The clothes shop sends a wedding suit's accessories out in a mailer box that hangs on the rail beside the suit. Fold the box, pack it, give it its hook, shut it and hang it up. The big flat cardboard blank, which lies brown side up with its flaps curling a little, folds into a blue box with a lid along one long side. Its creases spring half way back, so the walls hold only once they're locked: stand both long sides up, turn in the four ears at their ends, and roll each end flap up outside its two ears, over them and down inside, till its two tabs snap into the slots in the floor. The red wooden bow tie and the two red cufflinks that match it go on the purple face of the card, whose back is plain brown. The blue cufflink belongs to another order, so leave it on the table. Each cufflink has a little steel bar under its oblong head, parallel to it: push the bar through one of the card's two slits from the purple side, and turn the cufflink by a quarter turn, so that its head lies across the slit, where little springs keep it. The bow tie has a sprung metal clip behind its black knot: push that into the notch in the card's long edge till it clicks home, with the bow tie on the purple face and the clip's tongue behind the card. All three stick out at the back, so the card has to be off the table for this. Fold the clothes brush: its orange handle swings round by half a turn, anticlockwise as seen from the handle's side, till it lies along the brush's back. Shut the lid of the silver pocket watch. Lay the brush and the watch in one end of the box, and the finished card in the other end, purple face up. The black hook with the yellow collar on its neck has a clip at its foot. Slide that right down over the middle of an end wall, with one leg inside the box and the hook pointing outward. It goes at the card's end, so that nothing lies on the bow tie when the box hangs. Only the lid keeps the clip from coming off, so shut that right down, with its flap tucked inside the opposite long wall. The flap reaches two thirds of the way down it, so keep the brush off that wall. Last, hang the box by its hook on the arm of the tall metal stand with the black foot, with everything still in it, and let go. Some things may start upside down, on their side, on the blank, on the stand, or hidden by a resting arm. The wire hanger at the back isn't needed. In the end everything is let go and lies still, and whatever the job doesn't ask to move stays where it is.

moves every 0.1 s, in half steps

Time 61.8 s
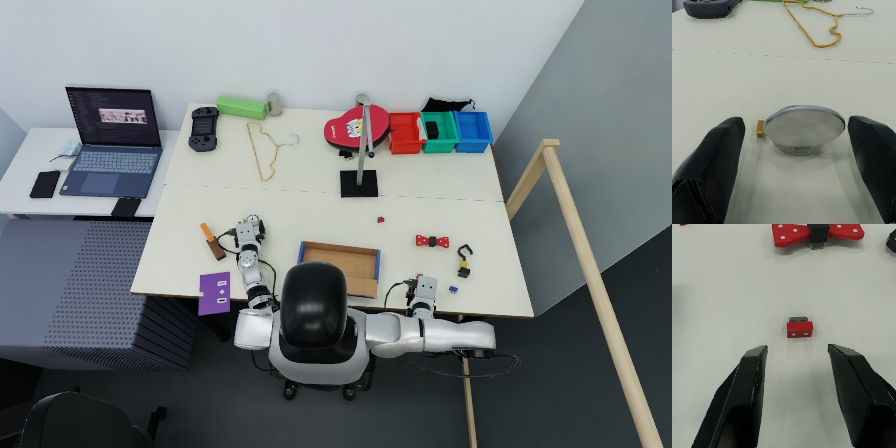C560 R563752346516554583598500481036e575690294 L432756400486521597599500514060e456737314

hold
hold
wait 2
L500496502500500500471
L501492502500500500471
L501494502500500500483
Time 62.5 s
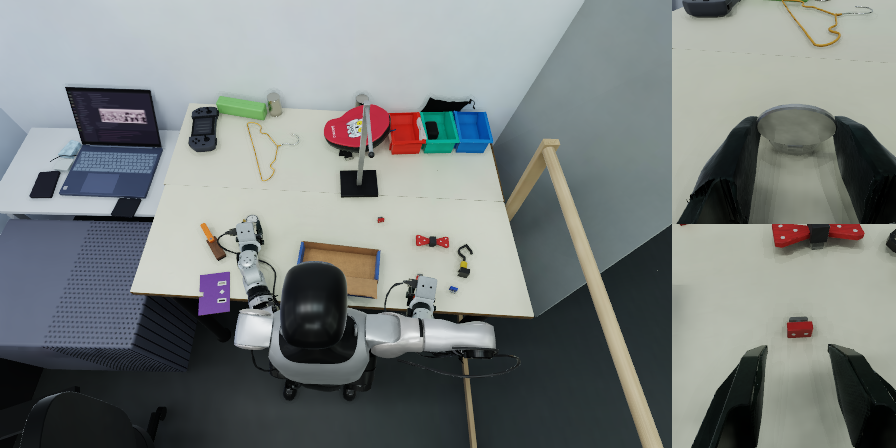C560 R563752346516554583598500481036e575690294 L432756400486522597599500514041e456737314

L501494502502500500490
L501494502502500500490
L501496502502500500490
L500496500490500500490
L501496496478500497490
L502498492466500496490
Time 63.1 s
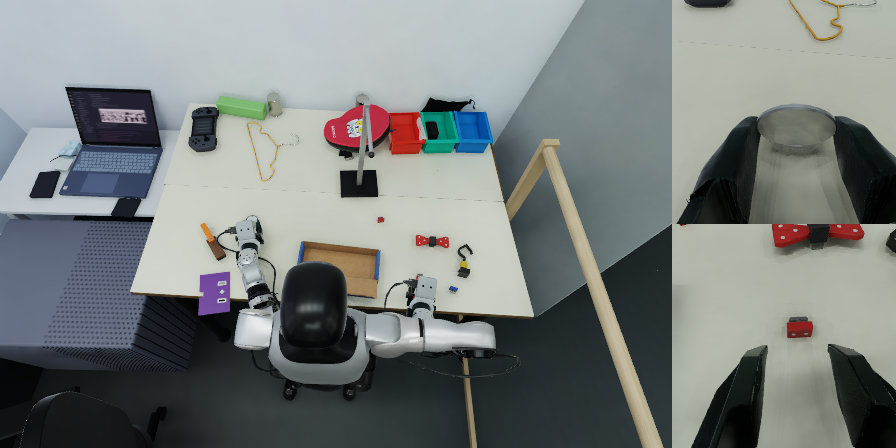C560 R563752346516554583598500481036e575690294 L432755399486529595599499515041e456737315

L502500490460502495490
L502502490456502496490
L499506487454500495490
L500508484454500495490
L500512482452500495490
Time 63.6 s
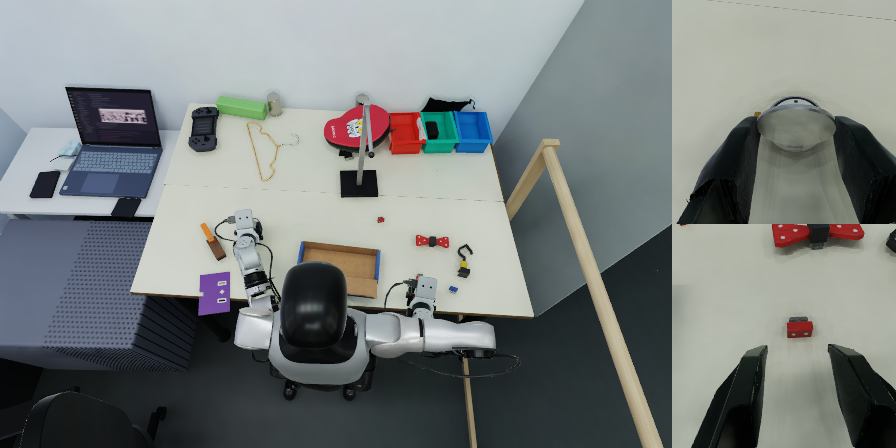C560 R563752346516554583598500481036e575690294 L433755398489557581599499514041e454733322

L500510482452500495490
L498512481452498495490
L501518480450498492490
L499520477450498492490
L499518477452498493490
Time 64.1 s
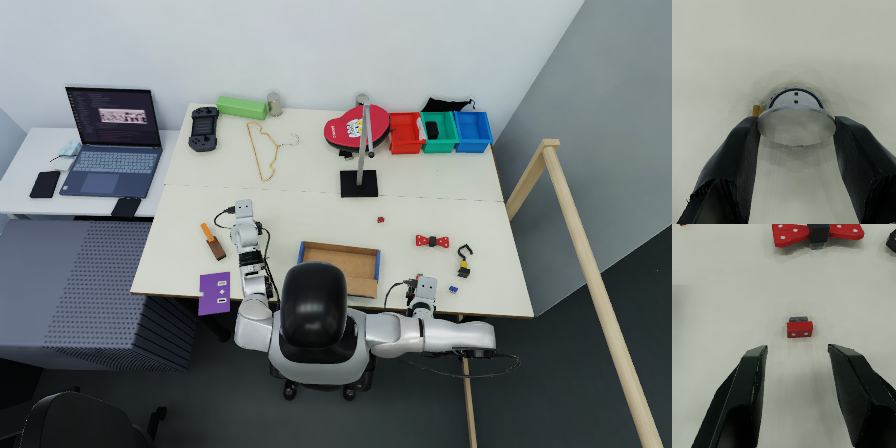C560 R563752346516554583598500481036e575690294 L434755395493581559599499513041e449724333

L499518477452498495490
L497516477452498495490
L498516475450498494490
L499516477465498494490
L499512485482498496490
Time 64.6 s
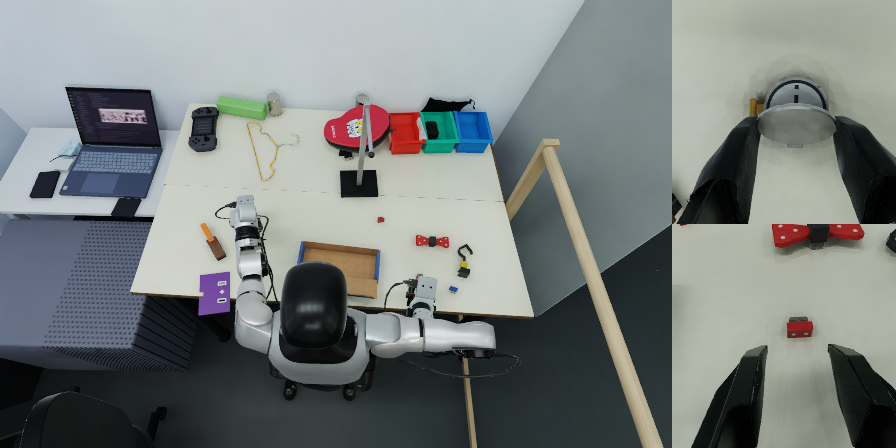C560 R563752346516554583598500481036e575690294 L435757392497595532599499513041e448710342

L496508491
L496498499
L496496499
L496496499
L496496499
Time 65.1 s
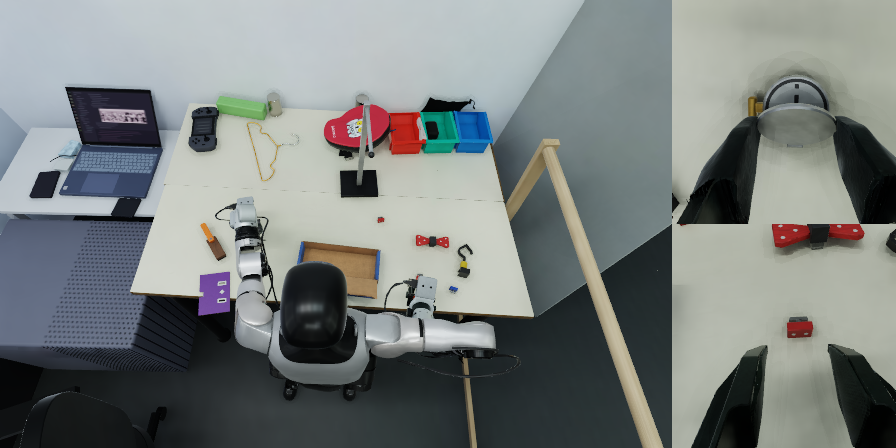C560 R563752346516554583598500481036e575690294 L434758391497595531599499514041e448710342

L498496501
hold
hold
hold
hold
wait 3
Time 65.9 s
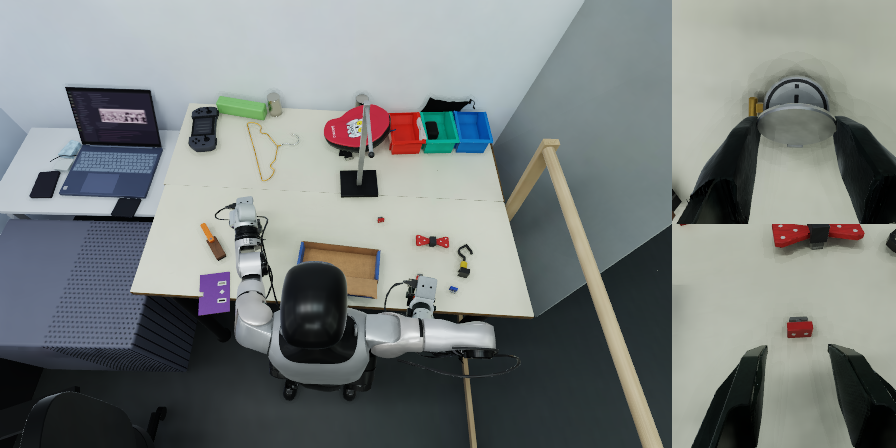C560 R563752346516554583598500481036e575690294 L434758391497595531599499514041e447710342

L500500500500500500515
L500500500500500500515
L500500500500500500511
hold
hold
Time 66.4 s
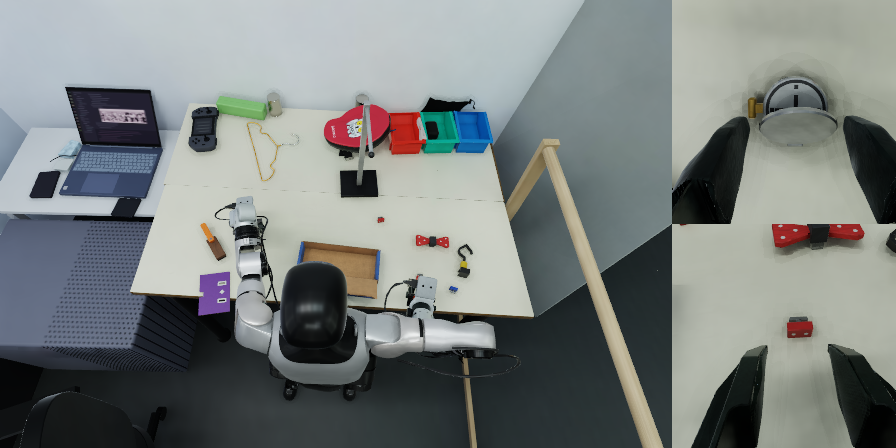C560 R563752346516554583598500481036e575690294 L434758391496595531599499514055e447711341

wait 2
L505478497514508501500
L510452494528514503500
L528454494536526504500
L546472497534530504500
L535488500522522503500
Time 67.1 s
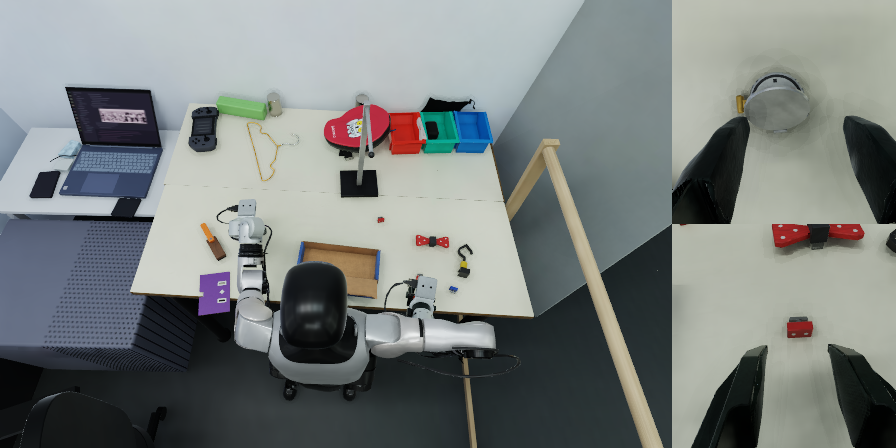C560 R563752346516554583598500481036e575690294 L438753390501588547600499501055e446721334

L527498508520526501500
L522512511519532498500
L518524510517534496500
L513520513515528495500
L508518510512522495500
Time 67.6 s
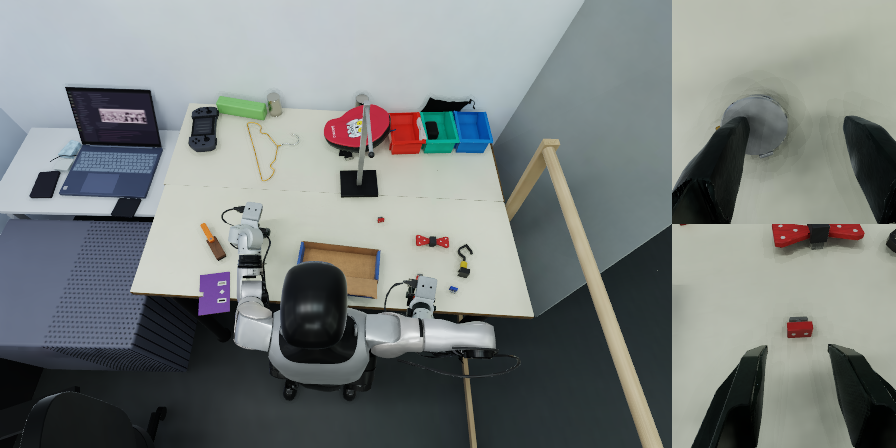C560 R563752346516554583598500481036e575690294 L440755392511581557598501480055e446726329

L504520507507516496500
L503522503503512495500
L500522498501508496500
L499524496500508498500
L499520496
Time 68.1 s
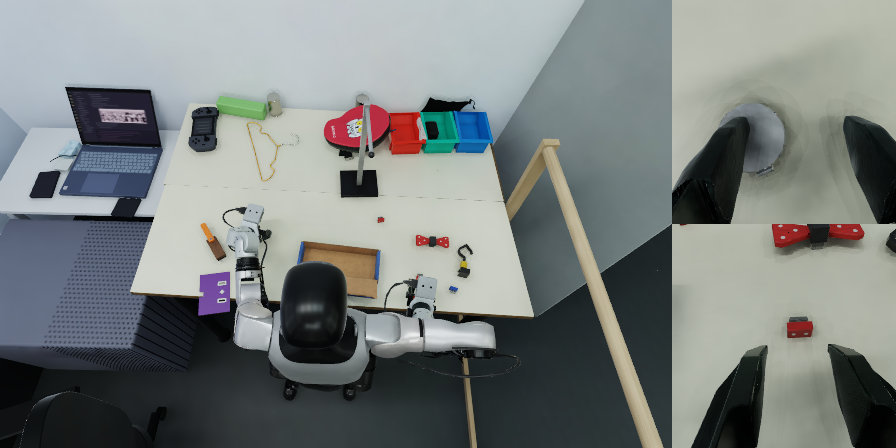C560 R563752346516554583598500481036e575690294 L441758393517579559596500471055e445727328

L499514496
L499514494
L500512492
L500512492
L500512490495498497500
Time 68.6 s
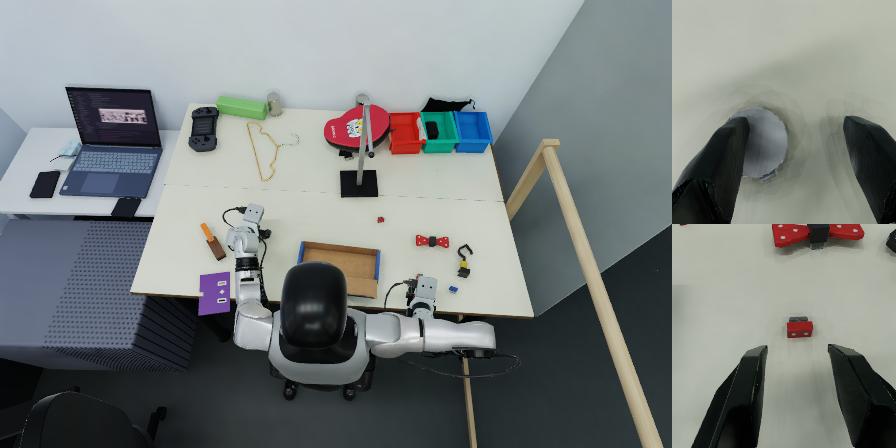C560 R563752346516554583598500481036e575690294 L441758394518579559595501470055e445727328

L500512492
L500512492
L500510492
L499510494
L499510494
L499492498498504500505
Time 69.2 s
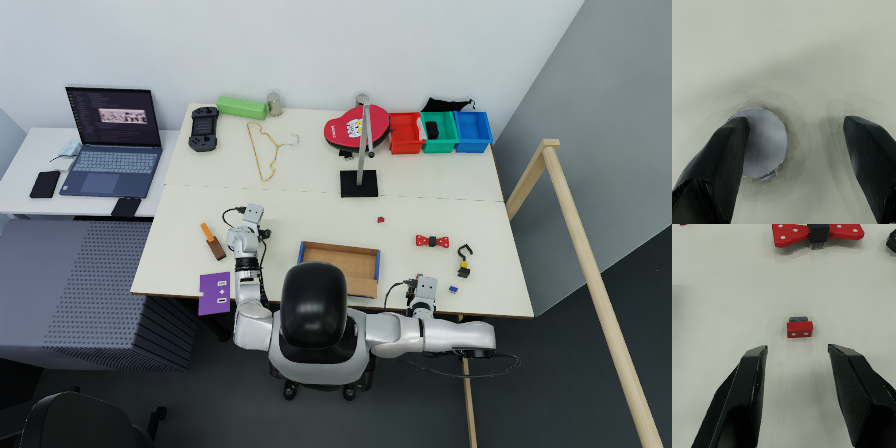C560 R563752346516554583598500481036e575690294 L441758394518578559595500470056e444727328

L496476501500506500505
L487478503502520500500
L486480509504534499500
L483482512509544498500
L485486511507546497500
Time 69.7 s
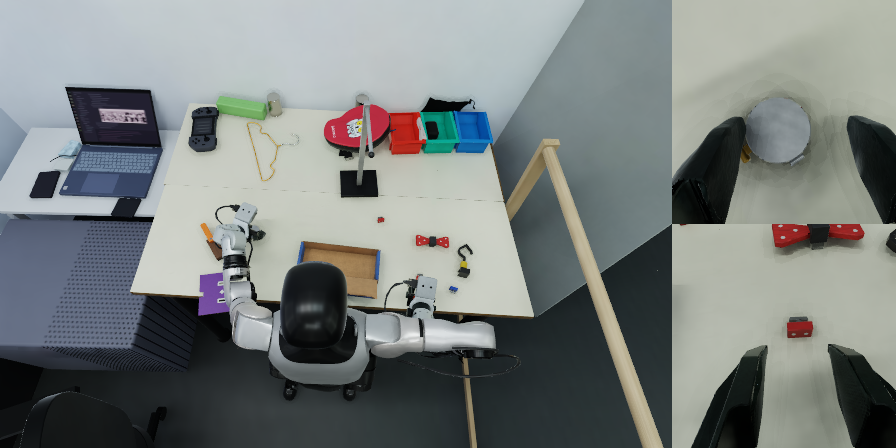C560 R563752346516554583598500481036e575690294 L436757393529579554589499454059e438724328

L489496510507540497500
L496506509507532497500
L498506510507522497500
L498502510507514497500
L502502509504508499500
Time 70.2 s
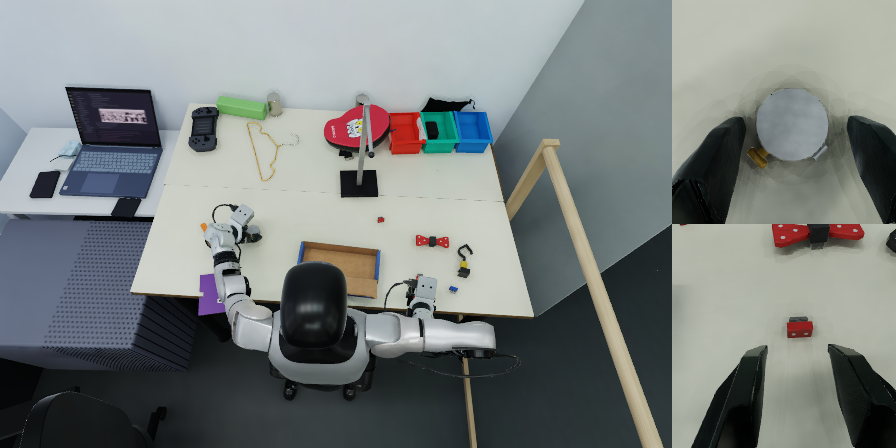C560 R563752346516554583598500481036e575690294 L434761393540578548580497439059e435719330

L502502509506504499500
L502500511506502501500
L503500513506502499500
L502498509
L503498507
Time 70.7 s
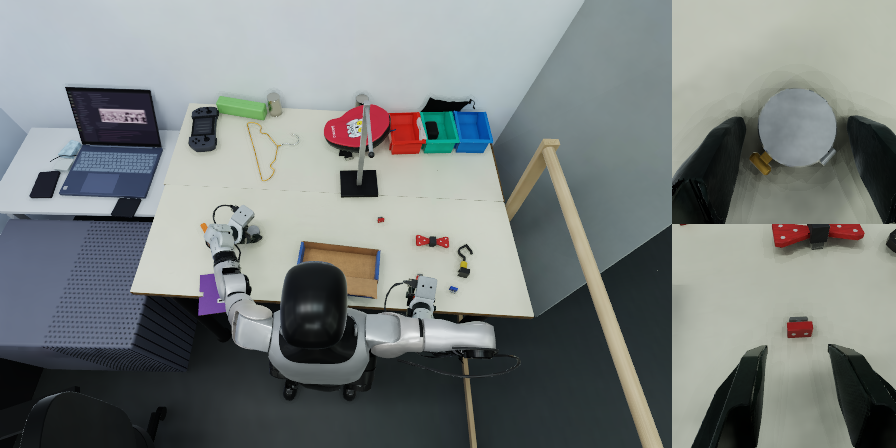C560 R563752346516554583598500481036e575690294 L434762394540577549579498438059e436719331

L503498503
L503498503
L503498503
L503498503
L503498503
L503498503
L503496503502500500471
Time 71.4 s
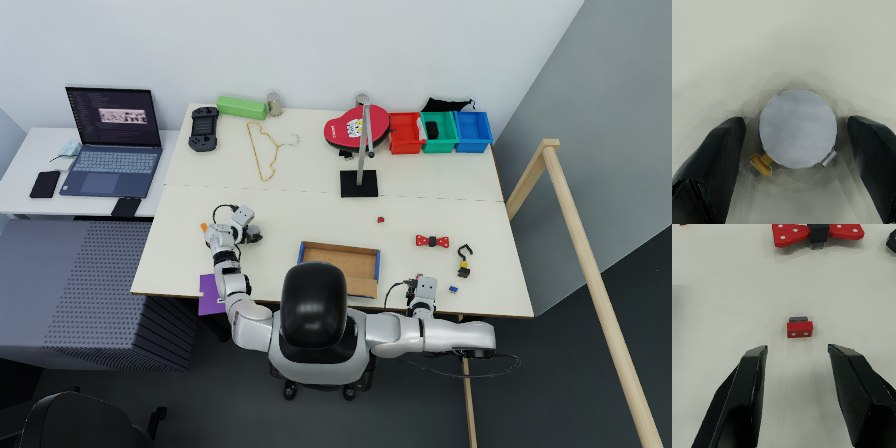C560 R563752346516554583598500481036e575690294 L434762394540577550579499439054e436719331

L503494503502500500471
L503494503500502500483
L501496502500502500490
L500484502500502500490
L498472501502502500490
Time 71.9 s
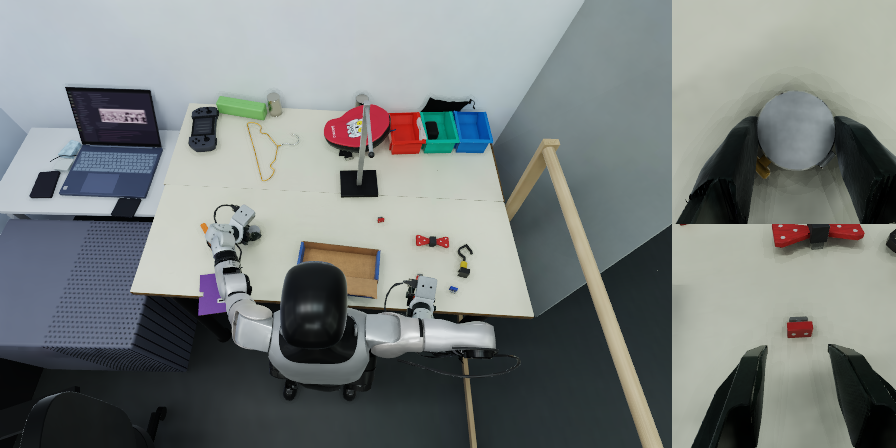C560 R563752346516554583598500481036e575690294 L435762394541577548579497439042e436719331

L500442502
L497414505505502503490
L530398493507514506490
L564394480509524506490
L602400471513536505490
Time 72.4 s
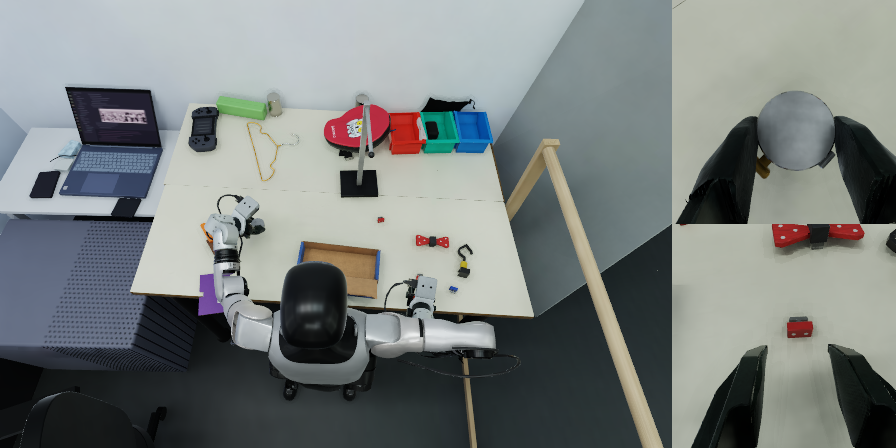C560 R563752346516554583598500481036e575690294 L443745392545576546572498431042e434719330

L616410464513542507490
L627428458513546507490e492484506
L634440456513548507490e496478516
L642452449511550505490
L645462450512550503490
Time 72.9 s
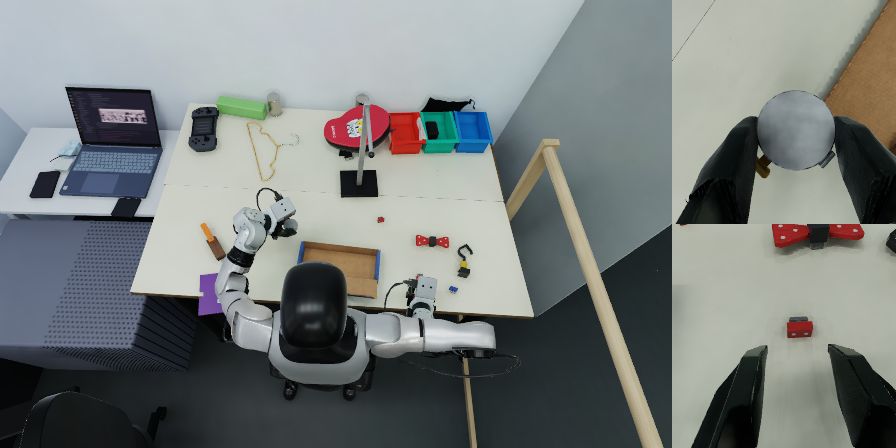C560 R563752346516554583598500481036e575690294 L472732382557575533543507410042e436716332

L641476451514550503490
L639486453513550505490
L634500454515548506490e550486530
L633508458515546506490e557486528
L634530454511548505490
